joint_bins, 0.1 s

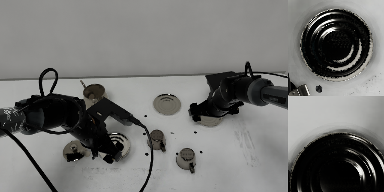R joints 13 132 -89 -1 26 0, 505 -204 16, 42 8 -91, 19 -98 0, 93. L joints -24 111 -68 -7 34 20, 369 115 57, 21 -18 -96, -64 -77 0, 99. Camera 16 3 620, 69 0 -72, -2 -100 -2

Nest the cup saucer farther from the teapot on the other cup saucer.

128 127 127 128 130 129 133 128 128 128 128 128 128 255
